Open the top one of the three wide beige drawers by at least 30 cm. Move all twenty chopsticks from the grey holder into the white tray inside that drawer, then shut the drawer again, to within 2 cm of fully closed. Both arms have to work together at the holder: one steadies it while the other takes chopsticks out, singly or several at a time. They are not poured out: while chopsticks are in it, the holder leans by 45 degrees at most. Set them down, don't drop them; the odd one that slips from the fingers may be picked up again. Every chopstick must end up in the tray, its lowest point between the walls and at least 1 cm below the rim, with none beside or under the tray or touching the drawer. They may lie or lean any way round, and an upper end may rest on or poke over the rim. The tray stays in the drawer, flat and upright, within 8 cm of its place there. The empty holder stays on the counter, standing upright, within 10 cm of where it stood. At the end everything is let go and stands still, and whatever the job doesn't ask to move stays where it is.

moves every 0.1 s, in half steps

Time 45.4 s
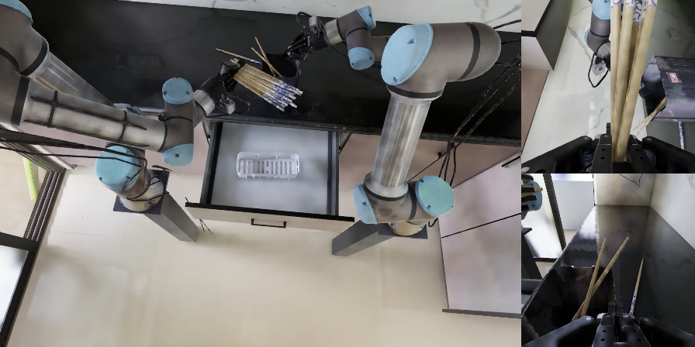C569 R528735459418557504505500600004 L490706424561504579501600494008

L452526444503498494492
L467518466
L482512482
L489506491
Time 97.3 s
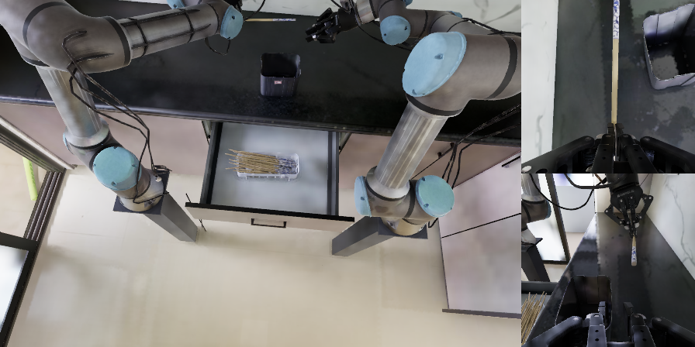C569 R547712459418557504505500600026 L490709477530591528486533407004

L569286384523478432496
L560270361522478422496
L545314383516484435496
L532320379512486436496
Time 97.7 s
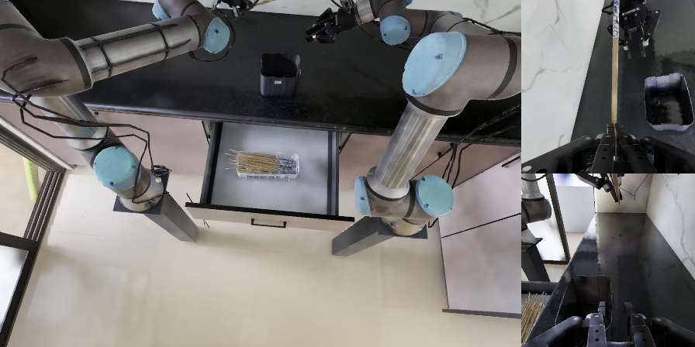C569 R547712459418557504505500600026 L498684463551577539505543410004

L519362401507490449496
L511404428505494463496
L506440453503496477496
L505470473500498488496
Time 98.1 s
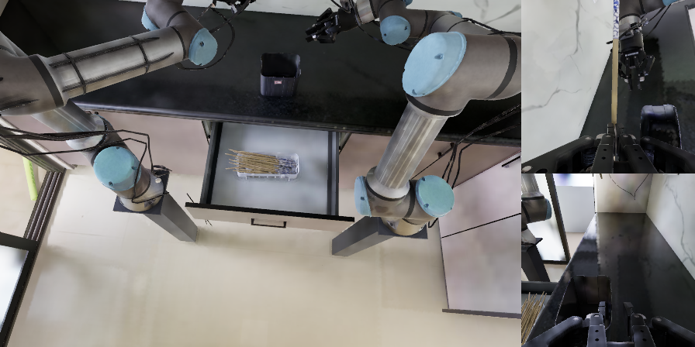C569 R547712459418557504505500600026 L499670453562566543516543411004

L502486486
L503496492
L501500496
hold
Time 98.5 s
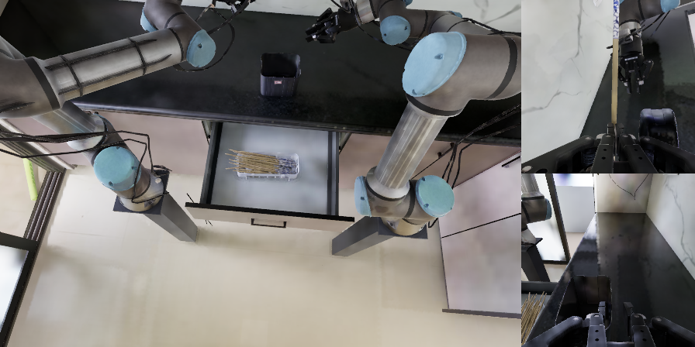C569 R547712459418557504505500600026 L500669452563565543517543411004

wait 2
L511520490496502503496
L535576463487502510496
L570658416473504522496
L596752356457504538496
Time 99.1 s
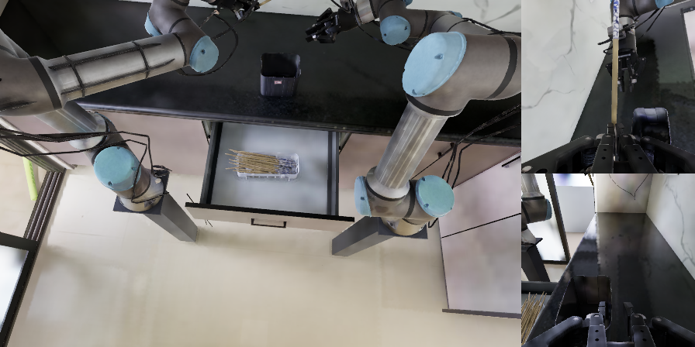C569 R547712459418557504505500600026 L502674449562567541515541410004

L582724370462504535496
L557670398471502528496
L550714358469502538496
L536776302465502555496
